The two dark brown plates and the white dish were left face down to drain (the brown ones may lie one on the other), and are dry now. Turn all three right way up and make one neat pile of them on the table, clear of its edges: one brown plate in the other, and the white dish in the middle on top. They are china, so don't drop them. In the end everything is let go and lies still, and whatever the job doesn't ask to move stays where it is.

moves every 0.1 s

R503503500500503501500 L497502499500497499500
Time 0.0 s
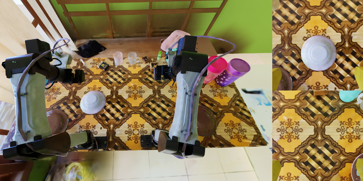C561 R538616337498588548600500504094 L418619335500589545600499501094

R506505499499507502500 L494505498499493498500
R514511498498514504500 L488510496499486497500
R519515497498520505500 L482514495498479495500
R524518497498525506500 L478516493498474495500
R524518497498526506500 L477514493499472495500
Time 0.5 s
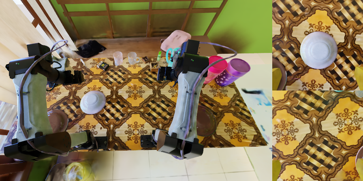C561 R545622336502590543599505485094 L414625333497591540598494519094

R525516497499527506500 L477513492500471495500
R524515497499528506500 L476512492500471495500
R524516497499528506500 L476513492500470495500
R524517497499528506500 L476513492500470495500
R525520496498528506500 L477515491500470495500
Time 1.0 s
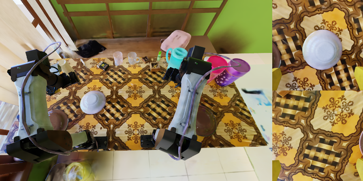C561 R554629335508592539587512453094 L406632331492593535585488551094

R525521496498528506500 L477516490499470495500
R525522496497528506500 L477517490499470495500
R524524496497528506500 L477517489499471495500
R524525495497528506500 L477520489498470495500
R523526494497528506500 L478522488497470495500
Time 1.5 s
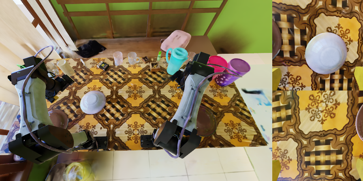C561 R563638332513594531565516426094 L398639327488595529561484577094

R524526493497529506500 L479524488497470495500
R523527493496529506500 L478525487497470495500
R523528491496528506500 L478526485497470495500
R522529490496528506500 L478526485496471495500
R522530489496528506500 L480527484496471495500
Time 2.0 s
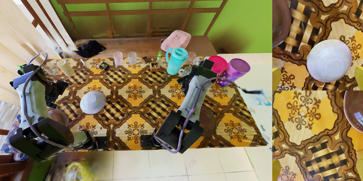C561 R571648329513597522534517407094 L391649323487597521530484594094

R521530489496528506500 L480528484496471494500
R521531488496528506500 L481528483496470494500
R521531487496528506500 L481528482496470494500
R519529487496527505500 L483526483496472495500
R516526489496524504500 L486524484496475496500
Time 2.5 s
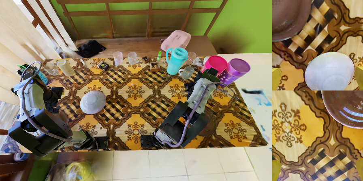C561 R579659325511598514500514401094 L385660317489599513495486599094

R513522490496520504500 L488520486496479497500
R509515493497514502500 L492513489497485498500
R507513493497511502500 L492511489497487498500
R505512492496510502500 L494511489496489498500
R505513491496510503500 L495512488496489497500
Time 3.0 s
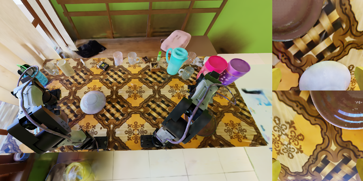C561 R583663324510599512484514402094 L381664316489599511479487597094

R504514490495509503500 L496512488495490497500
R503513490495509503500 L496511488496490497500
R503513491495508503500 L496511488496491497500
R503513490495508503500 L497511488496491497500
R502511491496506502500 L499509489496493497500
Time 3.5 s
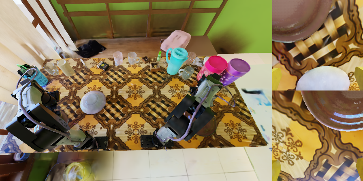C561 R585667323509599510474512404094 L379667314491599510470488595094

R500508492496504502500 L500507491496495498500
R498506493496503501500 L501505492496496498500
R497505493496502501500 L501505491496497498500
R497505493496502501500 L502505491496497498500
R498505492496501502500 L502504491496497498500
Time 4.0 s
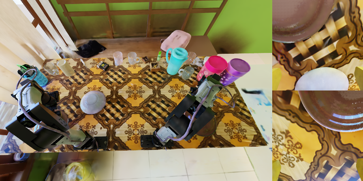C561 R586667322509599509472512405094 L379668314491599509468488594094

R498504493496501501500 L502504492496498498500
R498503495497501501500 L501503494497499499500
R498502496 L502501495
R498501497 L502500497
R498501498 L501500498
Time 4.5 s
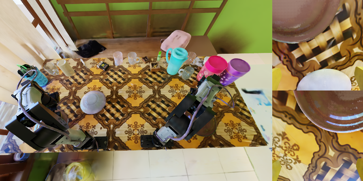C561 R586668321509599507471509405094 L379668312492599506466491594094

hold
hold
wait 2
R500504500500503502500 L500504500500497499500
R501511500500506503500 L499510499500494498500
R501523500500512506500 L498522499500487495500
